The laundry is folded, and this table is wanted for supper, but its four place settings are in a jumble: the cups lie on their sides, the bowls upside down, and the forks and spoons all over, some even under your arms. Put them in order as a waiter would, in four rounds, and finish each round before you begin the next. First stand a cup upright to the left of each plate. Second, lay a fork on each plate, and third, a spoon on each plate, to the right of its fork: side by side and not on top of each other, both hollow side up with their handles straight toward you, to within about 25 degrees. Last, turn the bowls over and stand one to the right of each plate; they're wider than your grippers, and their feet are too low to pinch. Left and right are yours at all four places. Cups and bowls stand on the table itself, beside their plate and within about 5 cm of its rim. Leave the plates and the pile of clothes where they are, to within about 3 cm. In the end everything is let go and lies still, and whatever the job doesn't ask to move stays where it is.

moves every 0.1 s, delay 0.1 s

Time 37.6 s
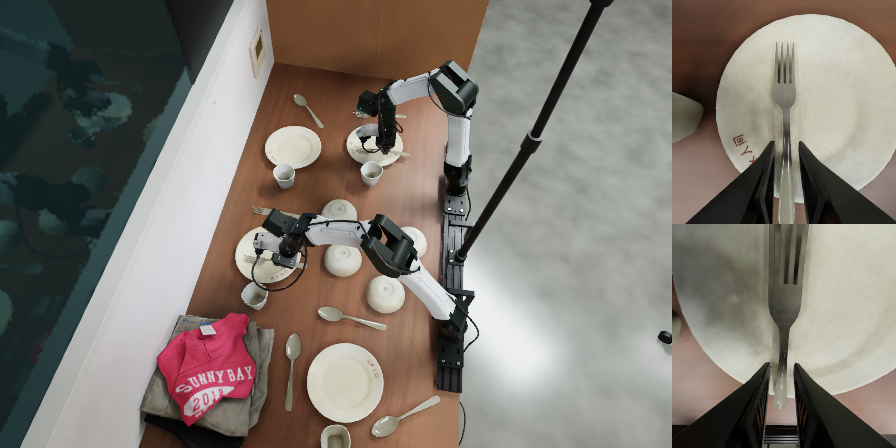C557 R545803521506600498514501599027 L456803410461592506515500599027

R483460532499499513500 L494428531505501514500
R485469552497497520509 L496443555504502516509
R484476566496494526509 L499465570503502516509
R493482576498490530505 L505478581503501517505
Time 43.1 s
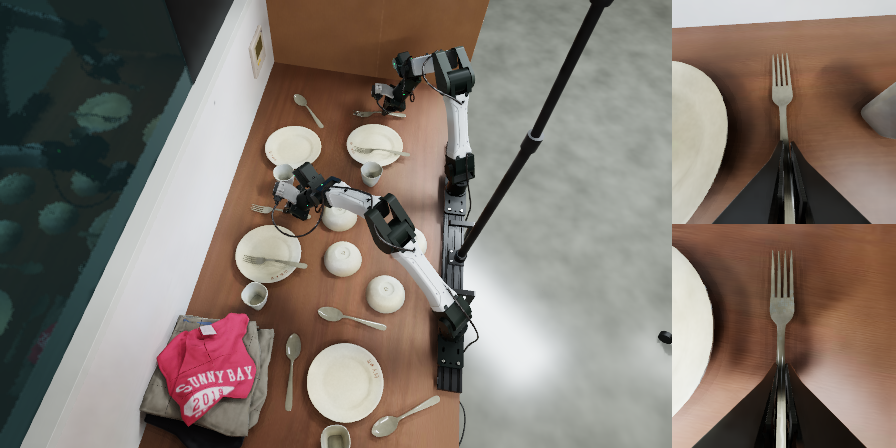C557 R545805571453588500503501600010 L458805457437576513521500598011

R454449501505501500491 L475411468504499506491
R434467489502503498491 L470420444502499503491
R423480481500505497491 L470432427500499501491
R419488472499507496491 L475438420499500500491
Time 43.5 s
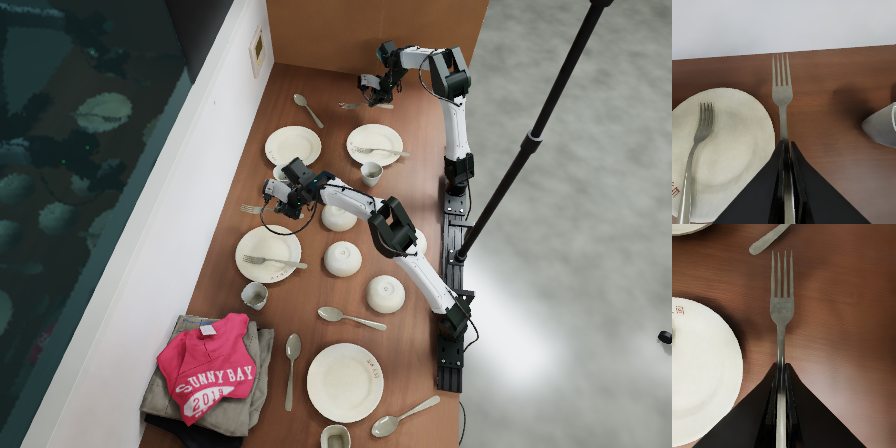C557 R528793568453588501500498600010 L452788444438578511519502598011

R421494466498509496491 L483444419498502499491
R426493461499510496491 L493450420498503498491
R429490459500511498491 L498453422498504497491
R432487455501512500491 L505459420499505497491
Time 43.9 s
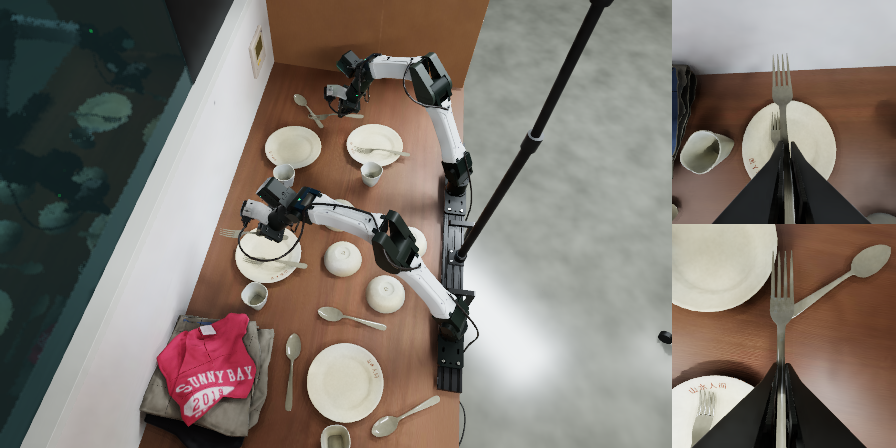C557 R500793552457590500501500600010 L444775415441581506516504599011

R435487451501512501491 L508463419500505498491
R440489449501512502491 L516471417500505498491
R443490448501512503491 L520477418500505499491
R459504458501511501491 L528482420500506499491
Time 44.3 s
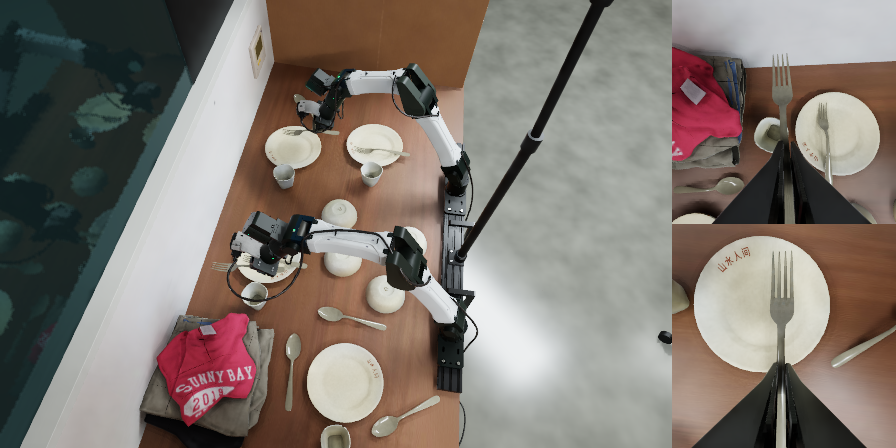C557 R479792531458591501505501600010 L445768385446584504515505599011

R472517468501510500491 L533484423501506500491
R486524488501509500491 L540484427502506501491
R494526501502508500491 L544484430502506502491
R501521506502506499491 L550486435502506504491
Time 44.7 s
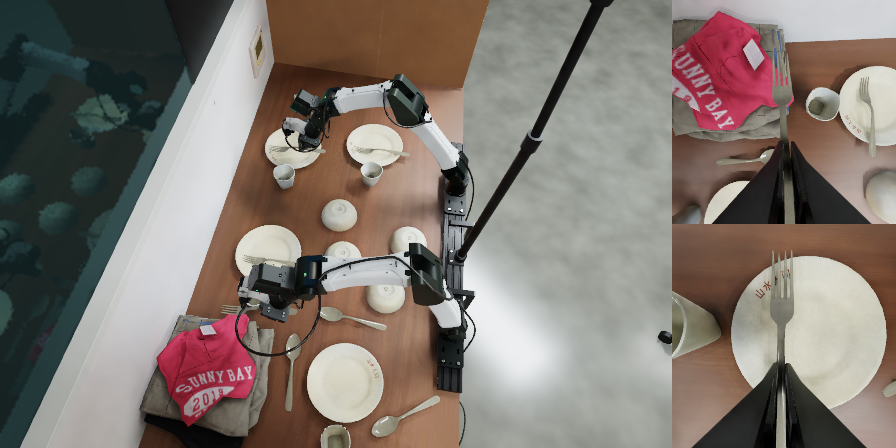C557 R469798518457590502510502599010 L456767355451587504514504599011

R502515506502504498491 L555488439502507505491
R501507505502502499491 L561495447502507506491
R499502505 L563500452502507507491
R500500505 L564513461502507507491
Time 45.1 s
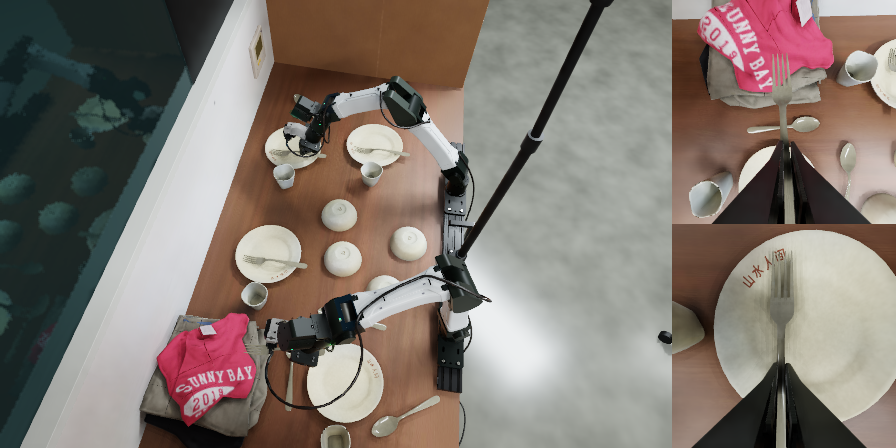C557 R470804518458591504513502599010 L475767330451587505513502599011

R500500505 L563524467502507508491
R500499505 L564536478501507509491
R499499505 L565543485501506510491
R499499505 L557546497501506510491
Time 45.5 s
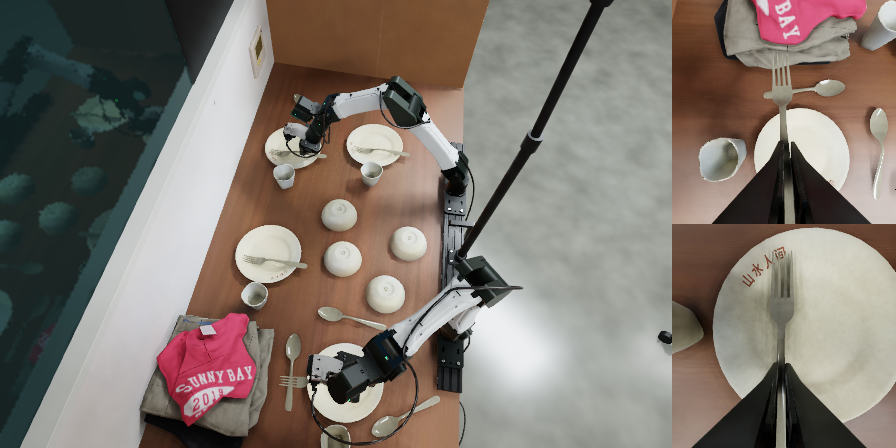C557 R470804518458591504513502599010 L497779315446584505511501599011

R500499504 L546547503500506510491
R500499503 L529546511502507507491
R500499502 L519545514503506504491
L508533514504505503491
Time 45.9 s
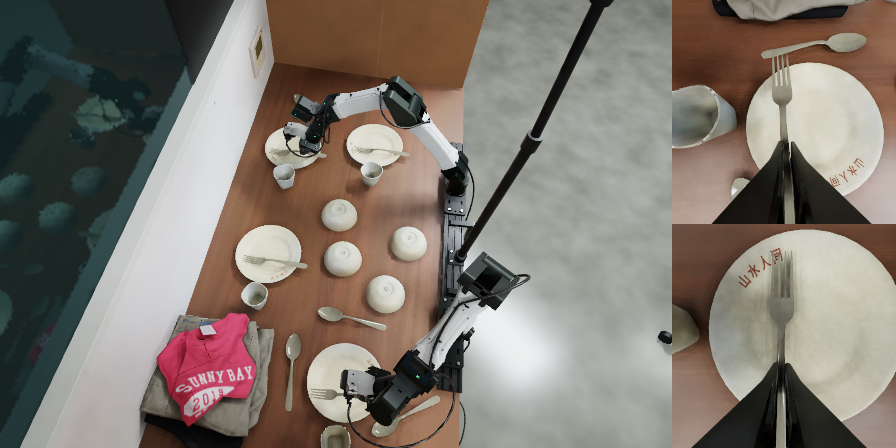C557 R470804519458591505514501599010 L512795311441581505512503599011

L507526514504504501491
L504513511503503502491
L503507509503502502491
L503505509503501501491
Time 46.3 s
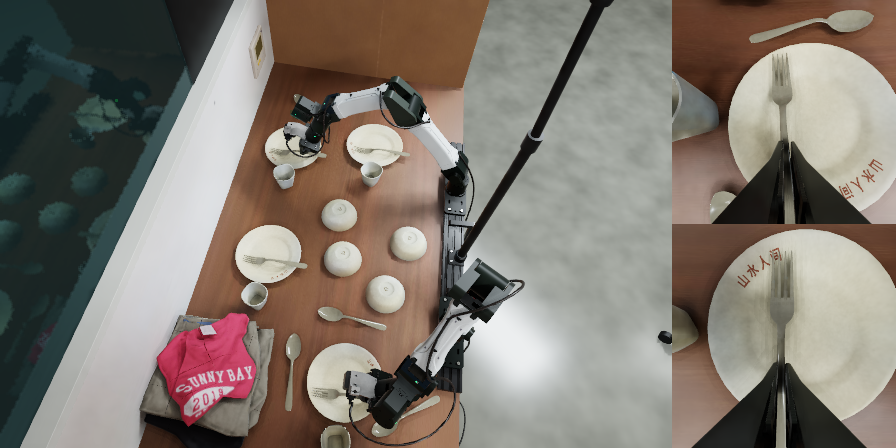C557 R470804519458591506514500599010 L513802313441580507515502599011

L503505509503501501491
L504505509
L503505509
L503504507
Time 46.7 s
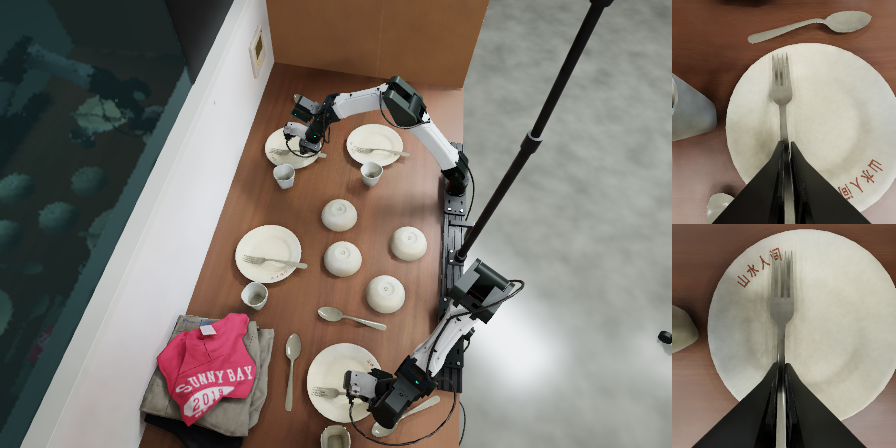C557 R470804519458591506514500599010 L513803314440580508515501599011

L502502504
L502501502
hold
hold
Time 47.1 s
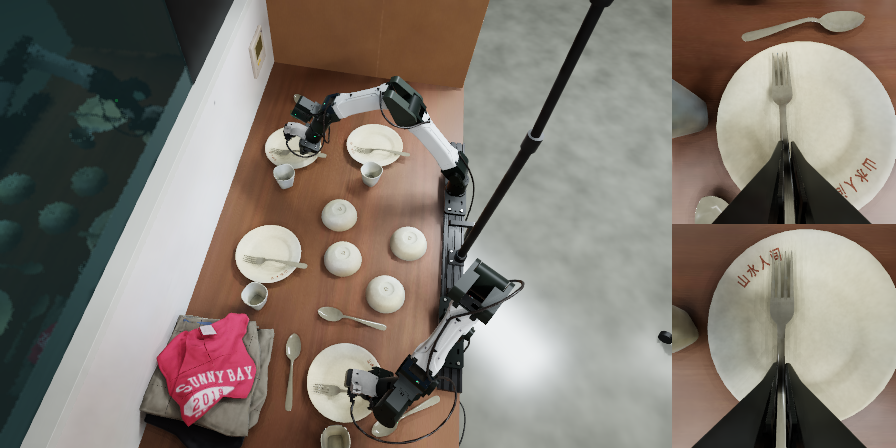C557 R470804519458591506514500599010 L514804315440579510516499599011

hold
hold
R500499501500500500518 L500500500499500500518
R499499501500500500518 L500500500499500500518
R498491501500500501514 L498491496497500501513
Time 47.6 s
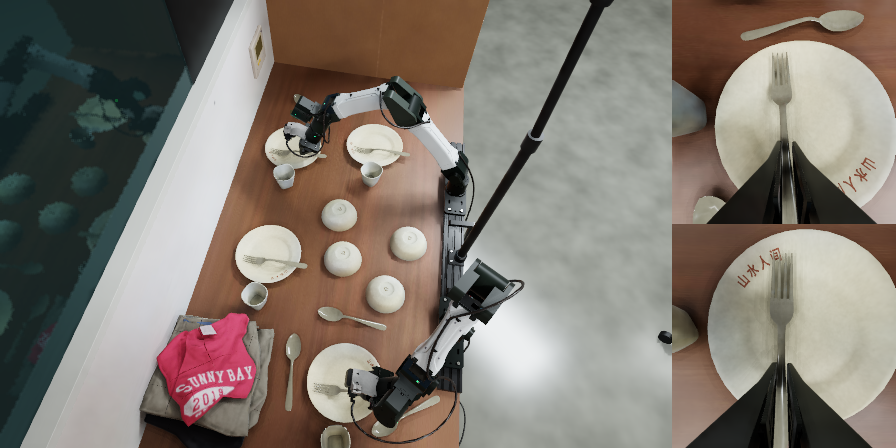C557 R470804519458591506514500599020 L514804315440579511516499599020

R497482501501500503500 L495480491495500504500
R496464502501500505500 L497468487494499504500
R495446503502500507500 L499458485494499504500
R496433497502500507500 L506457479497494497500
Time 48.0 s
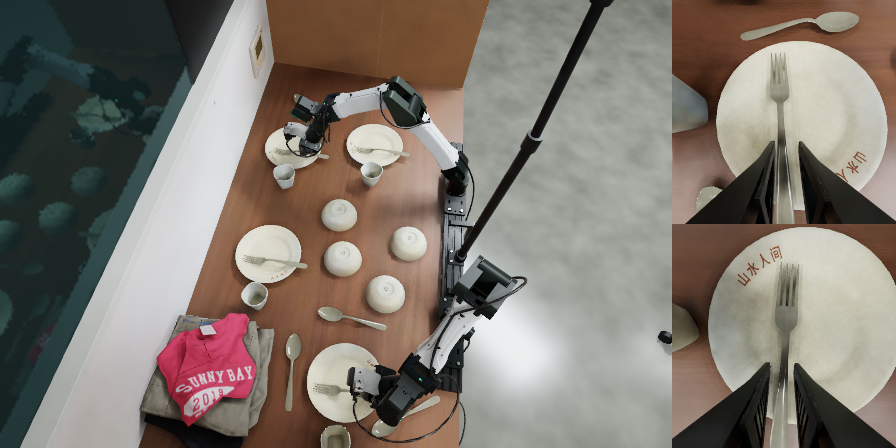C557 R471803519460591505514500599027 L516801316441580510515499599027

R496423491502500508500 L514459474500490490500
R491432473500501507500 L528475469506482476510
R486447454498501506500 L538489464510476465510
R481474428496500502509 L550494464511472455505
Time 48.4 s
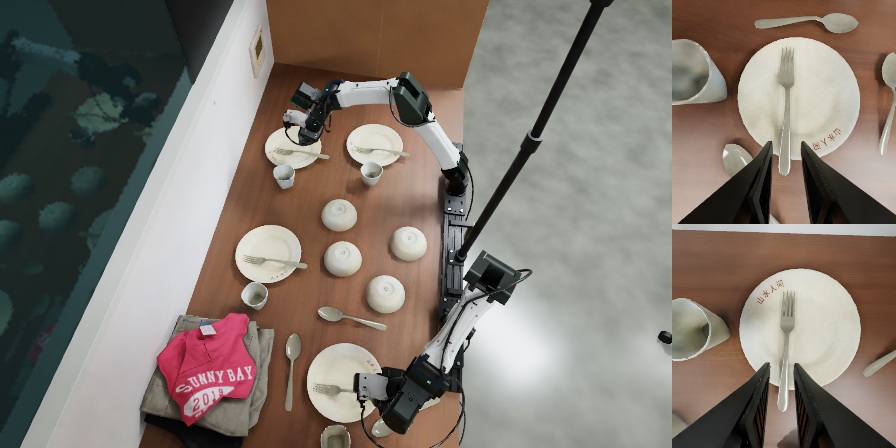C557 R470787516457590506515501599027 L524792312455589513504487599034

R481494413494501498509 L560494466510470450500
R484497409494503498505 L555494470504475455500
R487502410494504497500 L547498472499481461500
R496505412494506495500 L533506481498487473500
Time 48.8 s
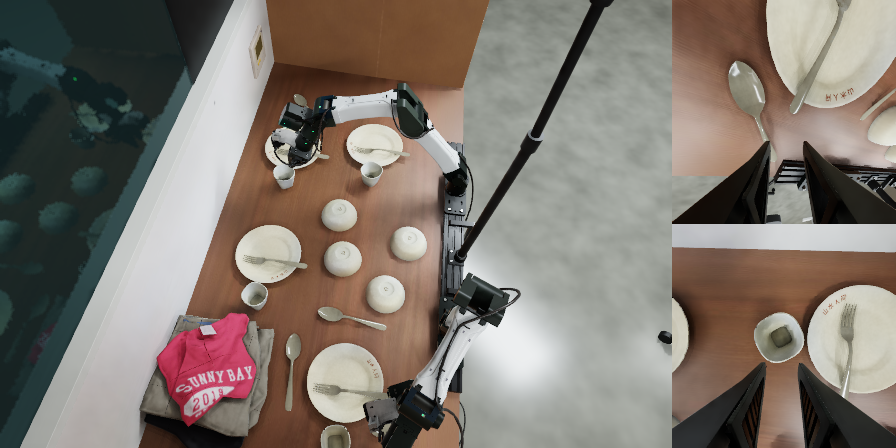C557 R464783486457590499511506599035 L541791306499597524470477593036

R499504413494506496500 L522511486497492482500
R505501413495507497500 L512507490497495490500
R509500413495507497500 L506503492497497494500
R516501413496507497500 L503501494497498497500
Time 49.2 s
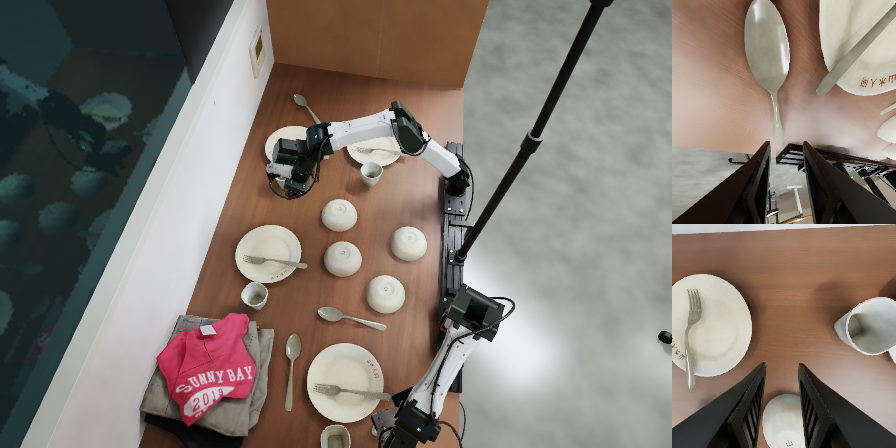C557 R464784455462592494512512599035 L548794304515596525460483590036

R520502414496507497500 L502501494498498497500
R527503417497506497500 L502500495498498498500
R530503418497506497500 L501500495498498498500
R536503421498507497500 L501500496
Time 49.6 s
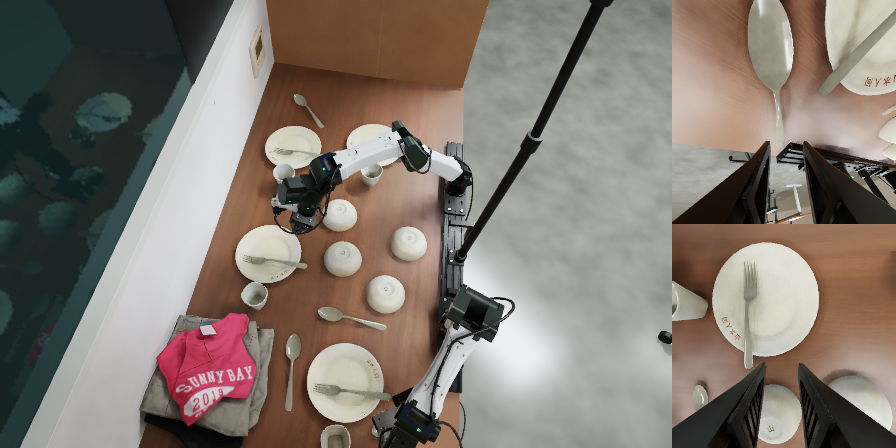C557 R472784424465593490514515598035 L549794303516596525459484590036

R539503423498507498500 L500500497
R545503426498507498500 L499500497
R549502428498507499500 L499499498
R554502432498507499500 L498499498
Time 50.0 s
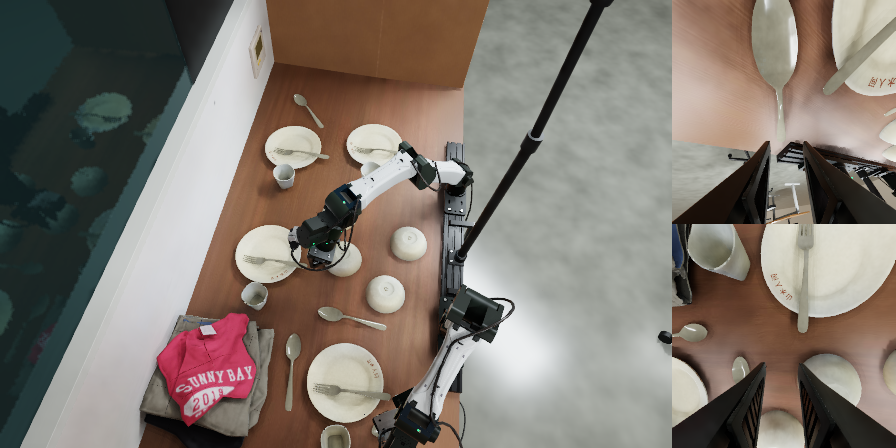C557 R486784397467594488516518597035 L549794303517596524458485589036

R557503435498507499500 L498499498
R557508444499507498500 L498499498
R555514451500507498500 L498499498
R542522468502506498500
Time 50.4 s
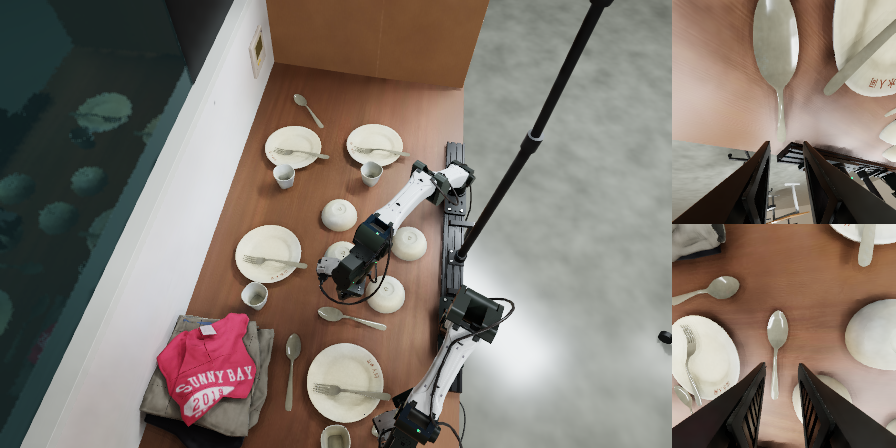C557 R507785374469594486518520596035 L549794303517596524458485589036

R531528480504506497500
R515526494505505498500
R505524502506504499500
R500514505504503500500
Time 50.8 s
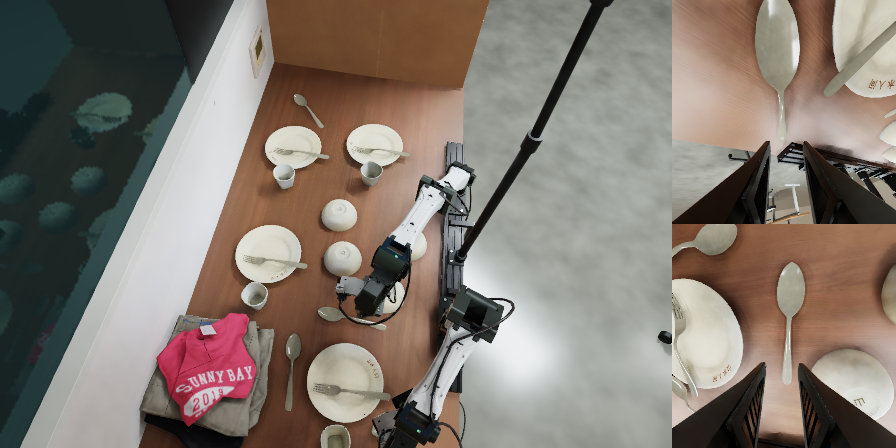C557 R517792365472595489521518596035 L549794303517596524458485589036

R499507505503502501500
R500506505503501500500
R500506505503501500500
R500505504503500501500
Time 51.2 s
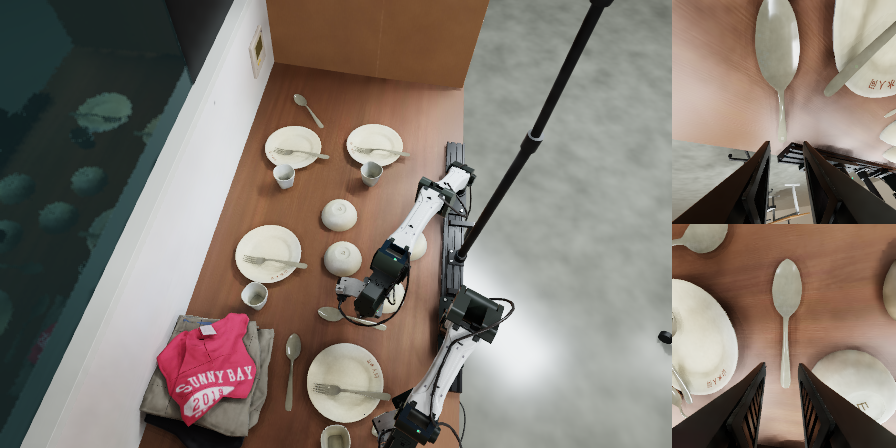C557 R517793366472595490523517596035 L549794303517596524458485589036

R500505504503500501500
R500505504
R500502502
hold
hold
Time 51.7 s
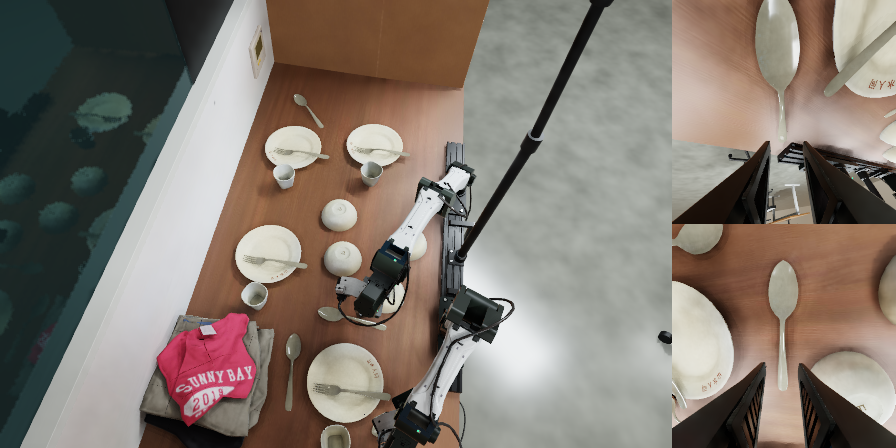C557 R517794367471595492523515596035 L549794303517596524458485589036

hold
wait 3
R500506499 L501505501
R499511498 L501510501
R498521497 L503521504
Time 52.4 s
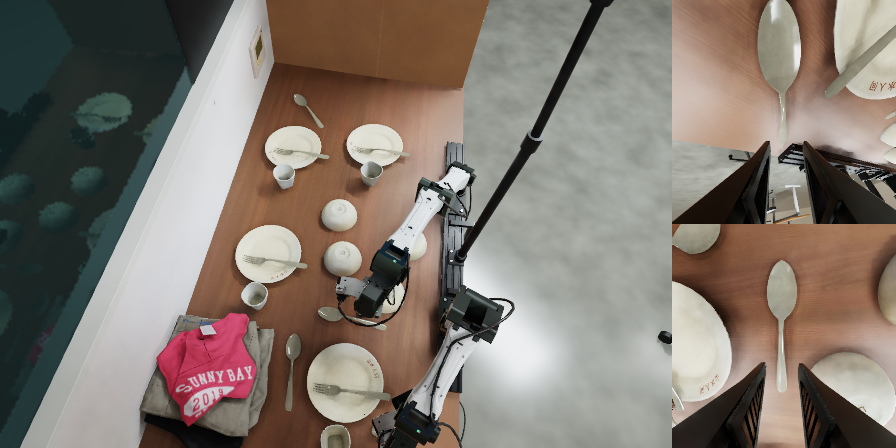C557 R517795367471595493523515596035 L548795302516596522458486590036

R496530495 L506532510
R497534498 L509535516504500497500
R497532499 L510532517505500497500
R498522501 L509521514504500497500
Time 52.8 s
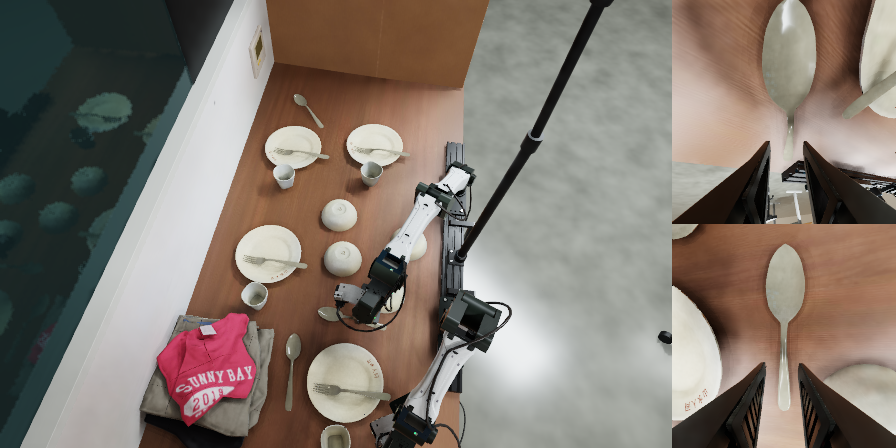C557 R516804365471595492523515596035 L548803301514597520458487590036

R498512501 L508513513503500498500
R498505500 L507507511503500498500
R497503500 L507505511503500498500
R498503500 L506504510503500498500
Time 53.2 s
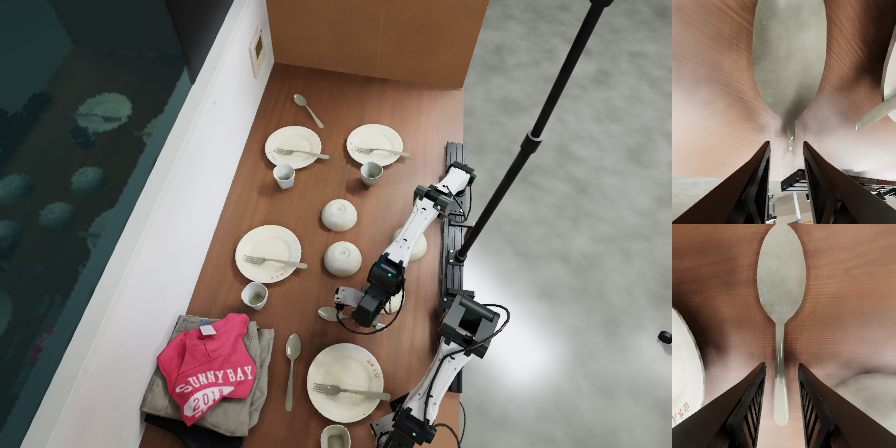C557 R516808366471596493524514596035 L548807302515597521458487590036

R497502500 L506504510503500498500
R498503500 L506504509503500498500
R498502500 L506504509
R498502500 L505503508
R498501500 L503502505
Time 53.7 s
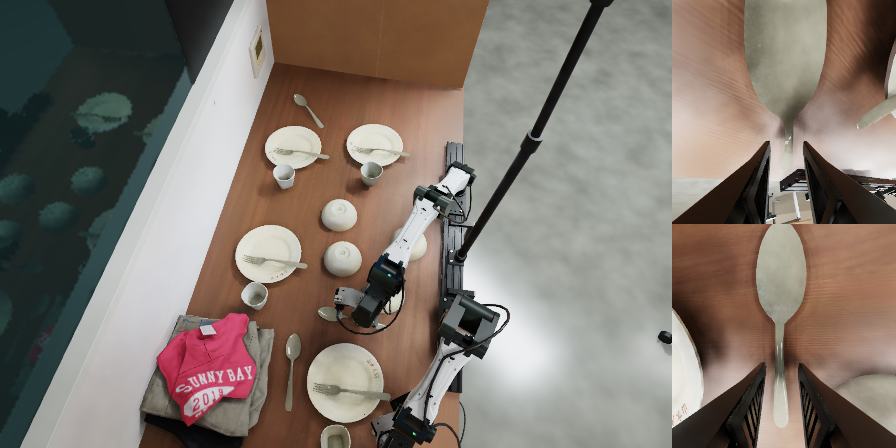C557 R516808366471596493524514596035 L549807303516596522458486590036

L501501502
hold
hold
hold
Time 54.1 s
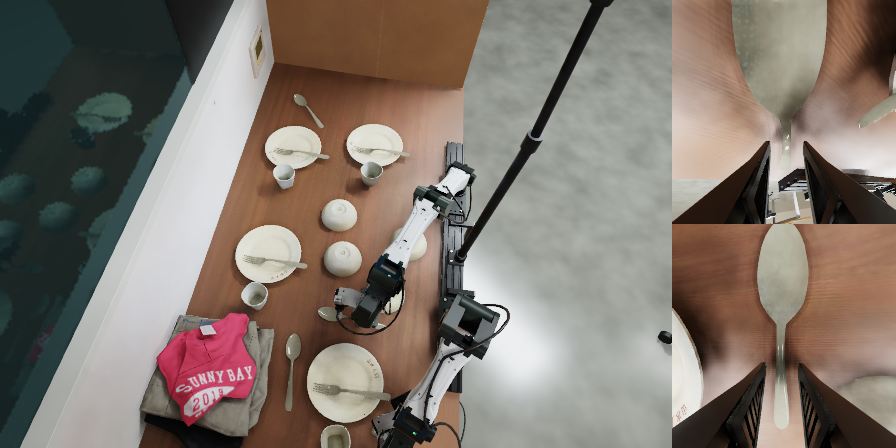C557 R516808365471595493523514596035 L550808304516596523458486590036

R500499500500500499464 L500500501500500500464
R500499500500500499465 L500500500500500500464
R500499499500500499488 L500500500500500500488
R500499499500500499491 L500500500500500500492
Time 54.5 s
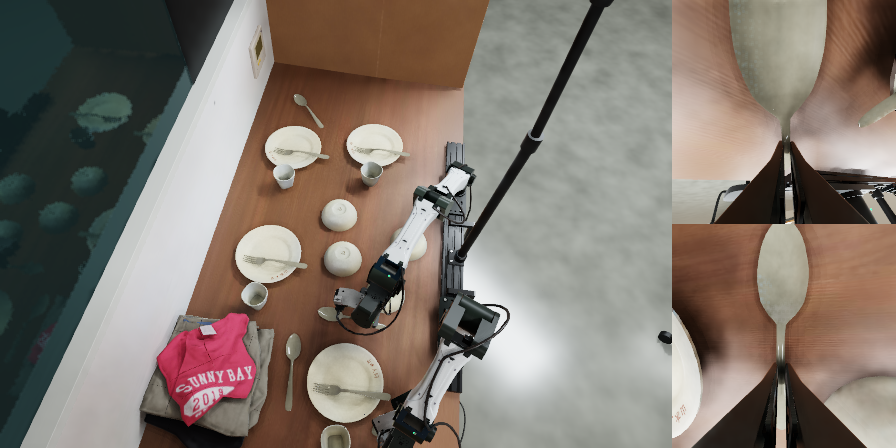C557 R516808365471595493523514596010 L550808304516596523458486589010

R500498498499500500491 L500499499499500501492
R500496498499500500491 L500499499499500501492
R499487497498500501491 L496486494497500502492
R497477494496500502491 L493474489494500504492
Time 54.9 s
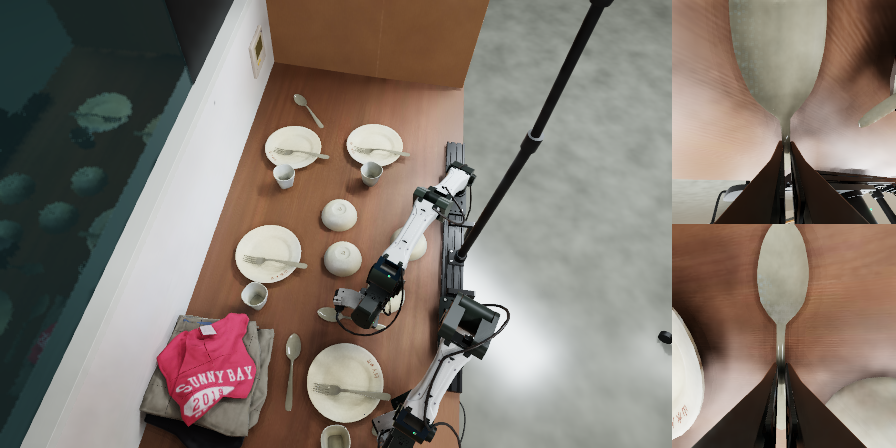C557 R516808365471595493523514596010 L550808304516596523458486589010

R496452493493500504491 L489462489493502504492
R496431493491500505491 L484451488492503505492
R489424500491500507491 L470456498495510503492
R481419505489500509491 L456465509498518501492
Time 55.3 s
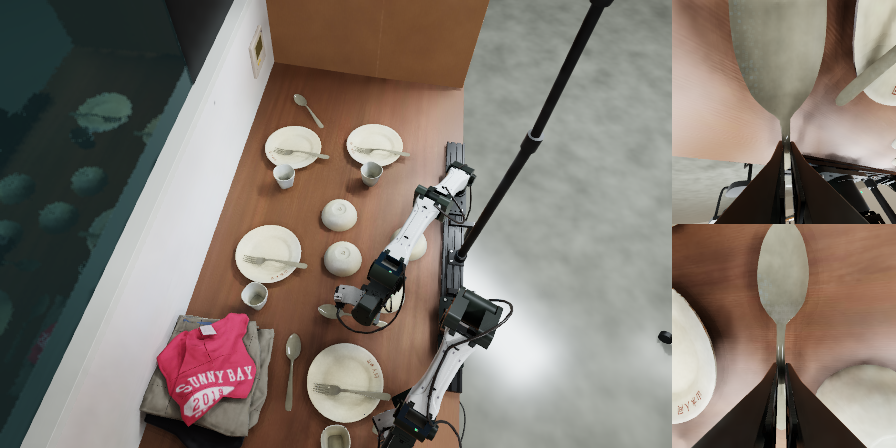C557 R516802365472596492523514596010 L549799304518596522460486590009

R464428523492500509491 L439475526499527499492
R450436539495500508491 L430483537499532499492
R437448555498500508491 L435495544499531498492
R434456564500499507491 L444501545499527498492
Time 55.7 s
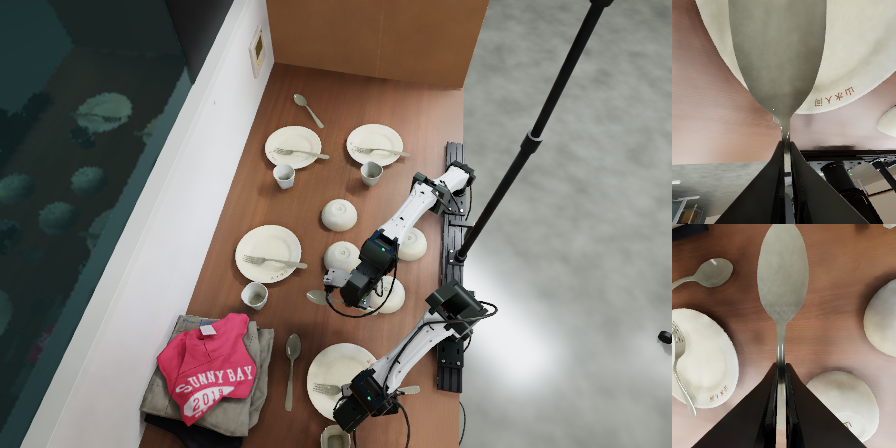C557 R505790373468594490523518596010 L530793315526595516491486599009

R439459570501497507491 L466513534499518497492
R443459570501496507491 L482523524500512497492
R451461572502494507491 L492524510499505499492
R455462574503494507491 L500522504
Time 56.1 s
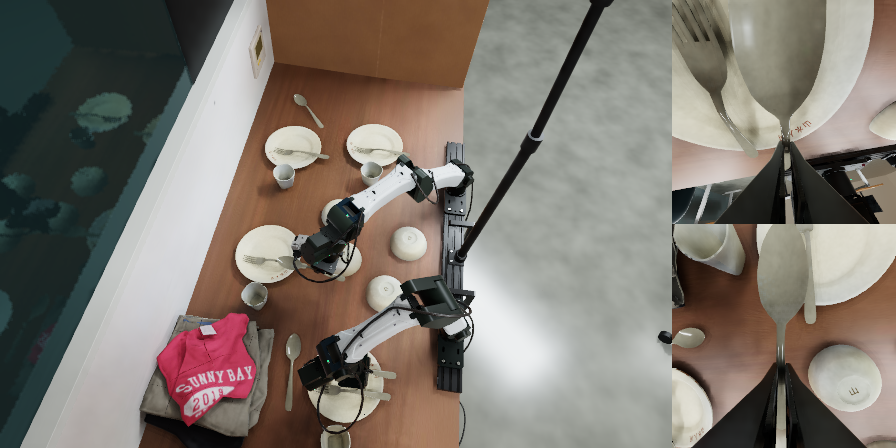C557 R484787398467594496525513596010 L518798327532594510513485598009

R460461577503494507491 L501513502
R463461579504494507491 L500506501
R468464582504494506491 L499502501
R472467583505494505491 L499501501
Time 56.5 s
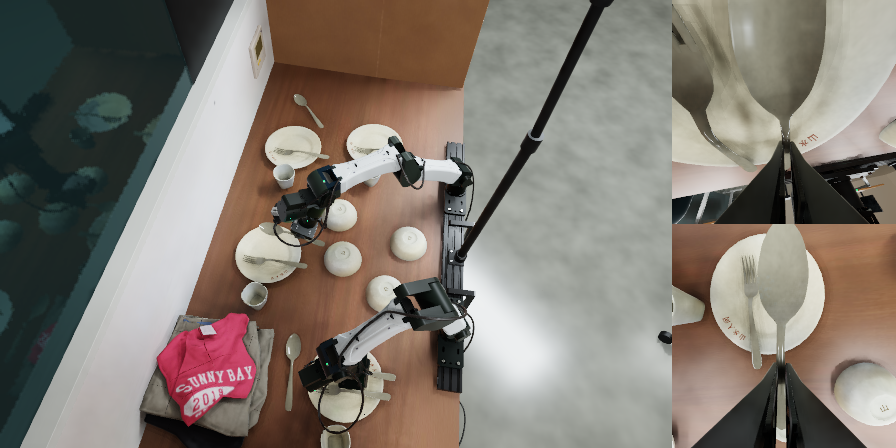C557 R470785425466594501524508597010 L519803328533594509513486598009

R478474585505494503491 L499501501
R482479585505494502491 L498501501
R487487586505494500491 L498501501
R491496586505494498491 L499500501
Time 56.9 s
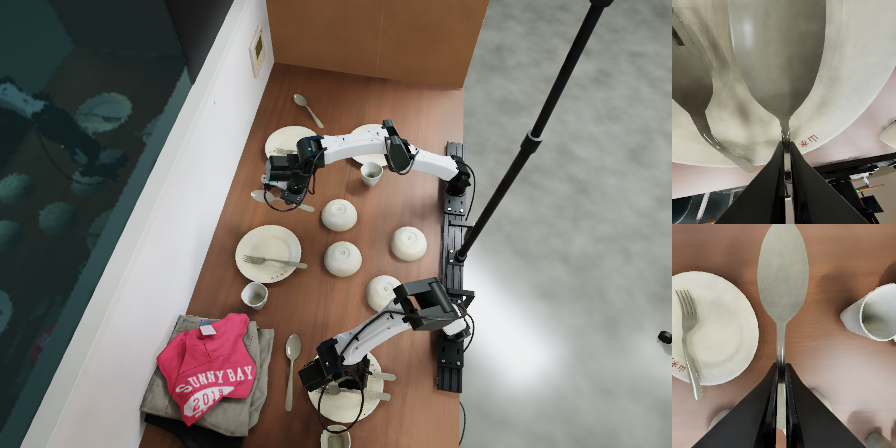C557 R462785456468595507523501597010 L519803328533594509513486598009

R496497586505494498491
R499501586504494498491
R506504586504493497491
R511506586504493496491
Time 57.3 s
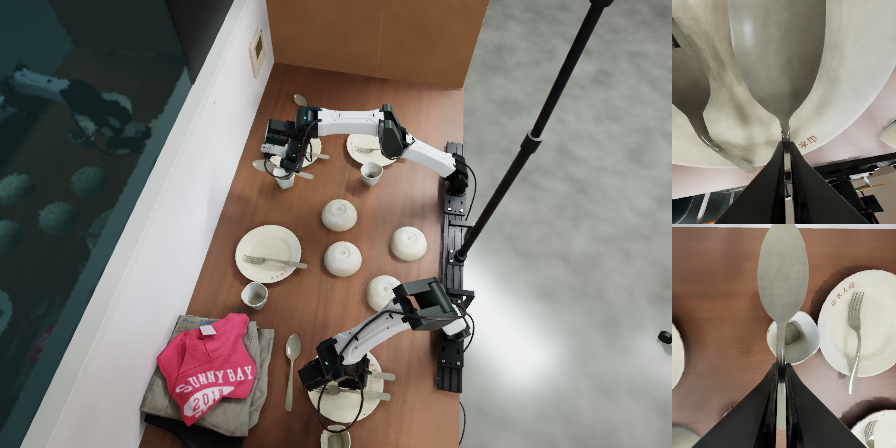C557 R461785487472595512522494597010 L519803328533594509513486598009

R517507584503493496491
R521509583503493495491
R524519571501494494491
R526527560500494493491
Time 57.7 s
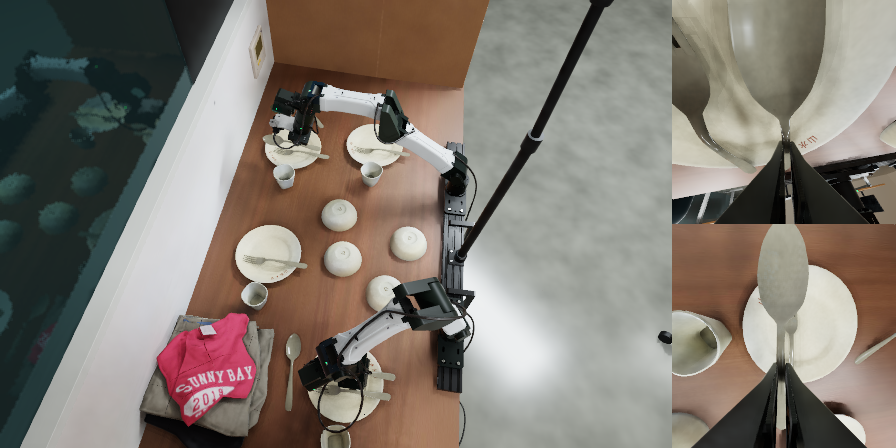C557 R468788518477596515520489597010 L519803328533594509513486598009

R519533537498494494491
R511536520498494495491
R504531506498495497491
R501524497497496499491
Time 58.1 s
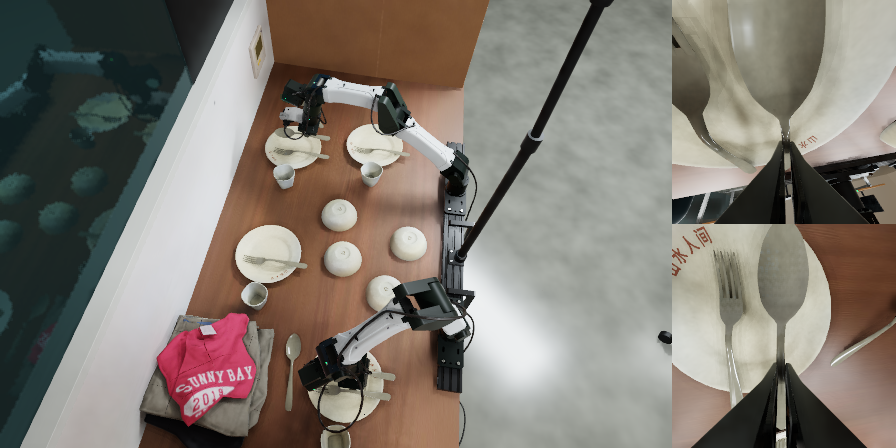C557 R474798534483597515517488598010 L519803328533594509513486598009

R500514496498498500491
R500507496
R499502496
R499500497
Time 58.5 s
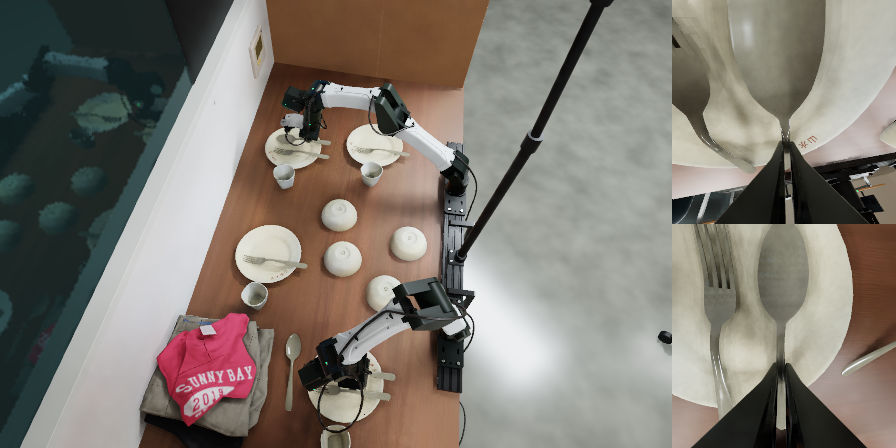C557 R475804533484598514514488598010 L519803328533594509513486598009

R499498497
R499498497
R499498497
R500497497
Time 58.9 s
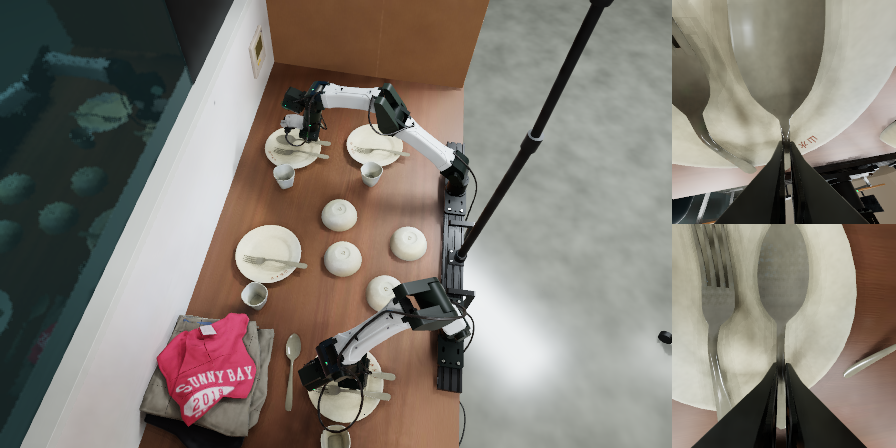C557 R475804533484598514514488598010 L519803328533594509513486598009

R500497497
R500497497
R499497497
R499497498
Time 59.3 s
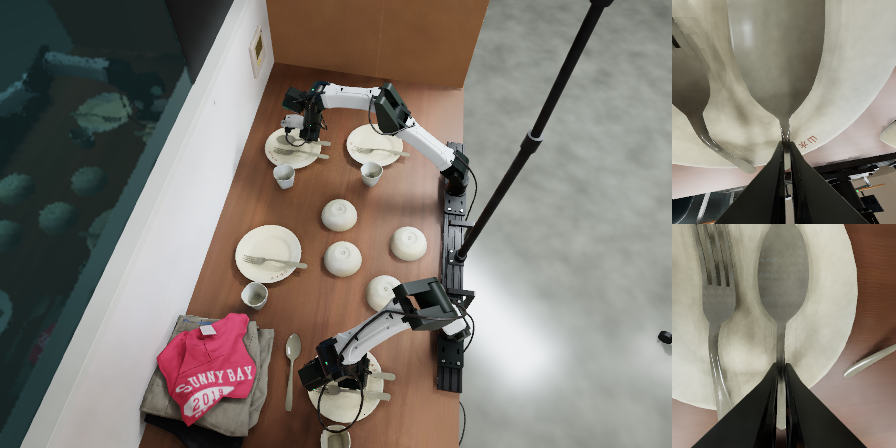C557 R475804533484598514514488598010 L519803328533594509513486598009

R499497498
R499497498
R499497499
R499497500
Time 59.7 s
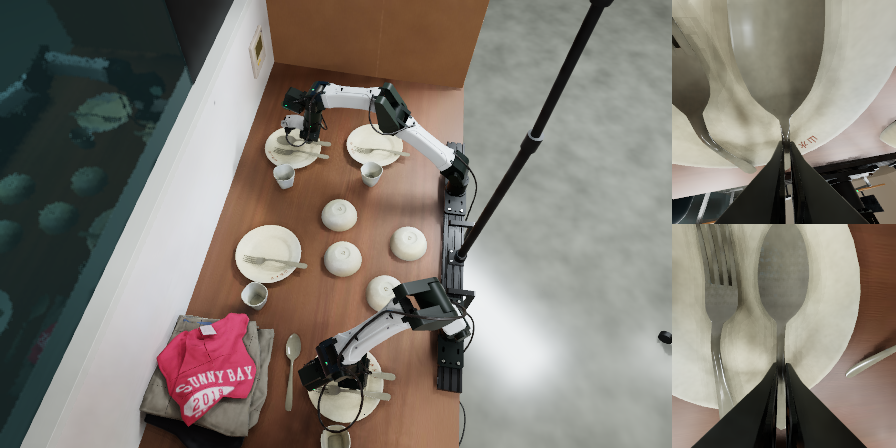C557 R475804533484598513514489598010 L519803328533594509513486598009

R499497500
R499497500
R499497500
R499497501
R499497501
R499497501
R499497501
R499497501
R499497501
R499497501
R499497501
R499497501500500500518 L499500500500500500519
R499497501500500500518 L499500500500500500519
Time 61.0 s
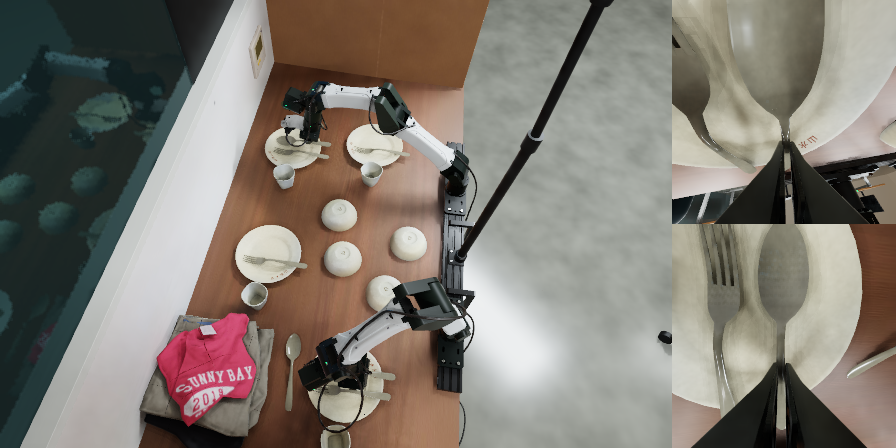C557 R475804532484598512514490598012 L519803328533594509514486598011

R495490503501500503513 L496495498500500501514
R494486503502500503500 L493492497499500503500
R495473503502501504500 L490479496499501504500
R496460503502501505500 L490467496499501505500
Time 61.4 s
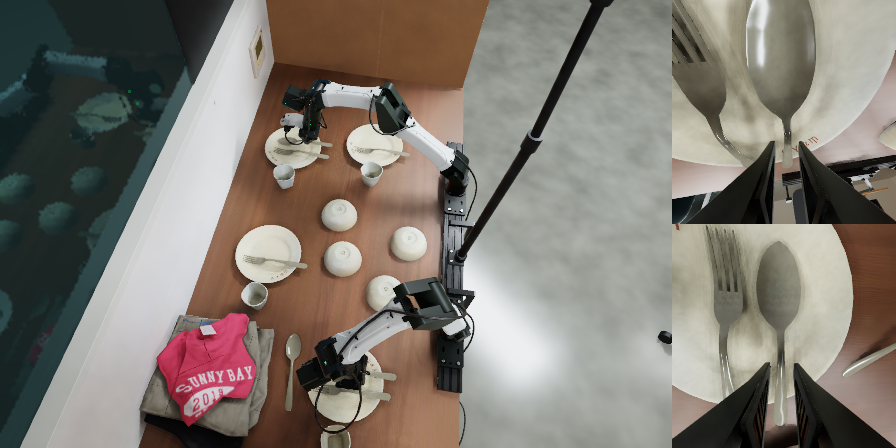C557 R474801533482598513514490598026 L517802327531595508514487598027

R499459514504509508500 L483465496502508506500
R499459526506516512500 L477469496506515507500
R500467550510530519510 L463478497511530513510
R505479571511542523510 L453487500516542517510
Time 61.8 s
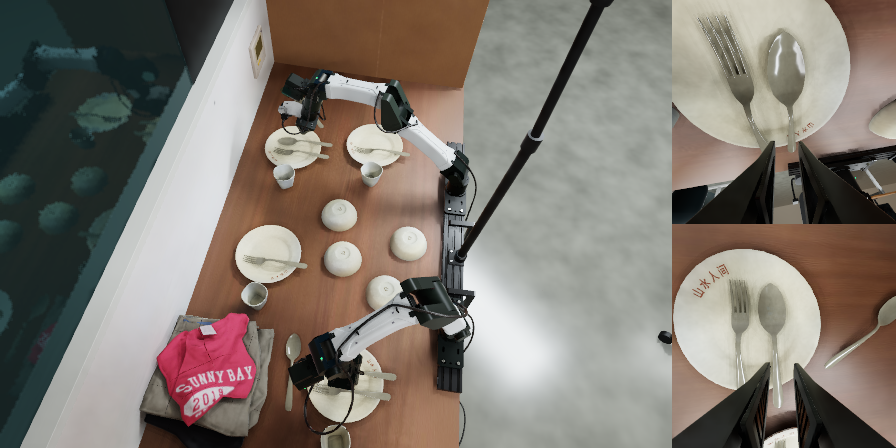C557 R470789535471594518522488597029 L510791324525596507522488597029

R520496584509550524505 L447496503518554519500
R531508585506553524500 L445500505518561521500
R535520566503545520500 L444499506515565523500
R533526549502537516500 L442497506512566526500
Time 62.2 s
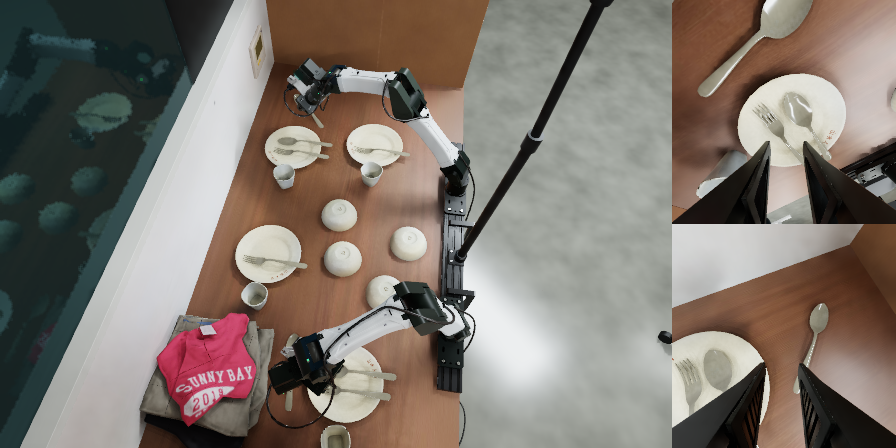C557 R471785560456578545565493576036 L492787322509599511567486573036

R526529527500524508500 L448502508509563525500
R519529514499516502500 L453508509507560524500
R513519508500509500500 L468519510506548517500
R510514507501507499500 L480526510505538512500
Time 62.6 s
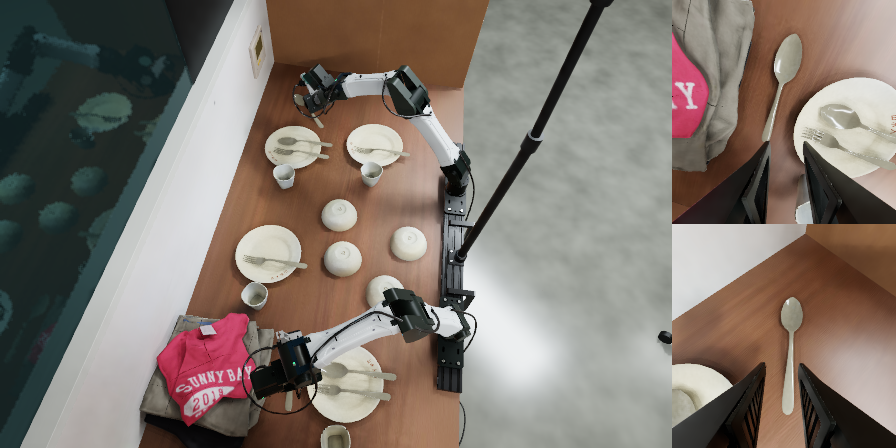C557 R476792568459573554581502559036 L475786322491598516597505522036

R511513505500505497500 L491525509505524507500
R510512506501505497500 L498522509505515503500
R510511505501504497500 L504519509505508500500
R510511505501504497500 L506517508505505498500
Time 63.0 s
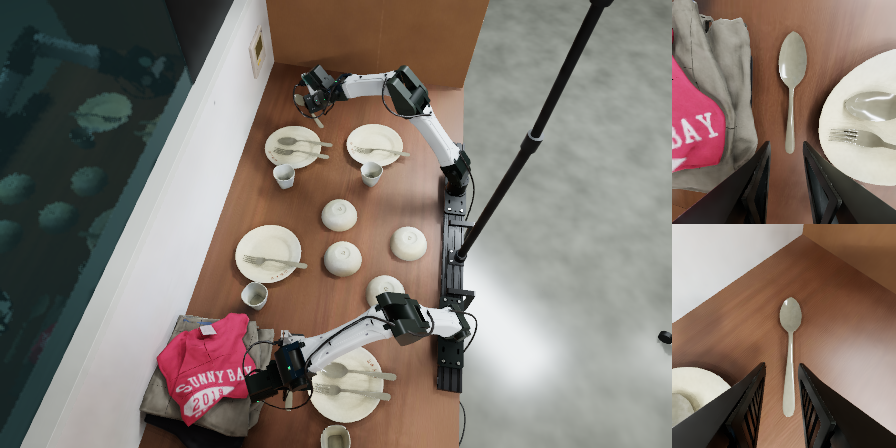C557 R476793569459573555582503558036 L470790323486597519599515499036

R508510505500503497500 L506515508505503497500
R505507504500503498500 L506514507505503497500
R504506504 L506514507505502497500
R503506503 L505514507504502497500
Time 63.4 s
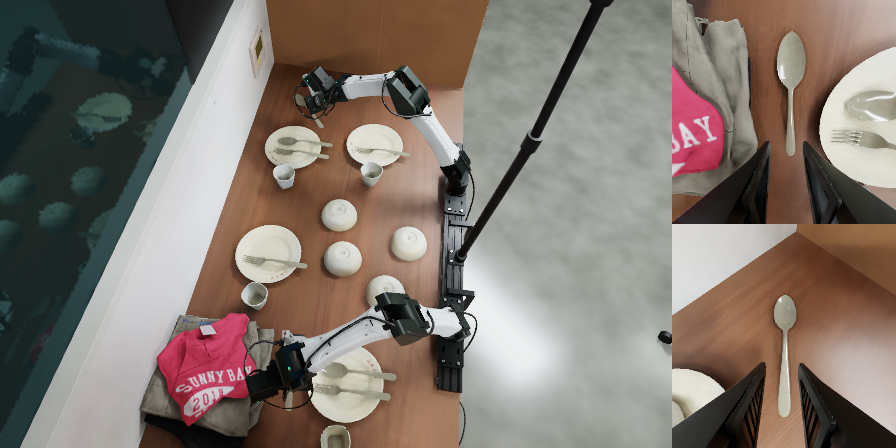C557 R478794569462573557583501555036 L470791323486597520599515497036

R502506501 L506512506504501497500
R501506500 L504508504503501498500
R500506499 L502503502
R500506499
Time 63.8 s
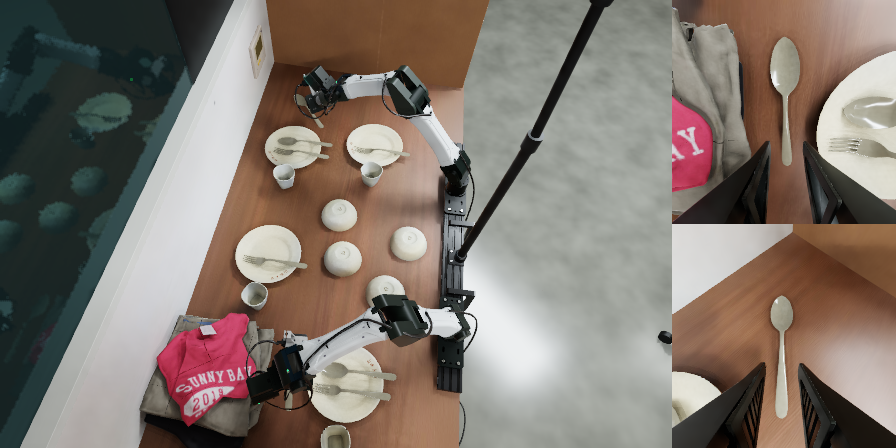C557 R478794570462573557584500554036 L471794325488597523599513496036

R499505499
R499503499
hold
R498497500
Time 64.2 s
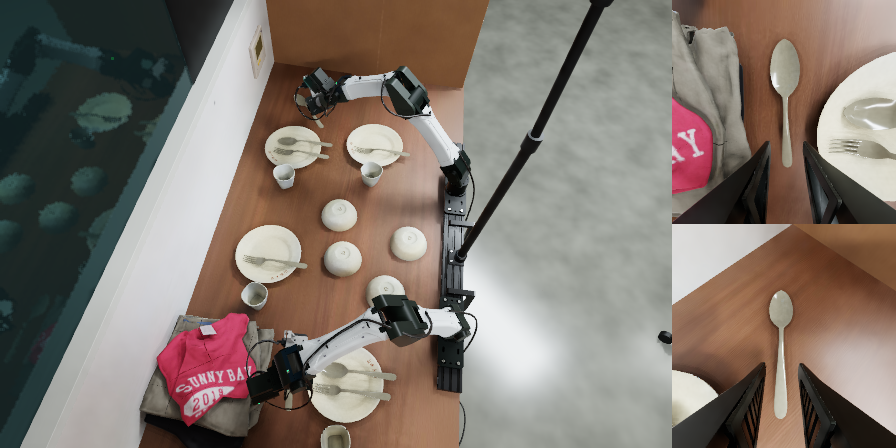C557 R479796570464574557584500554036 L471794325488596524599513496036

R498497500
R498497500
R498497500
R498497500
R498497500
R499498500
hold
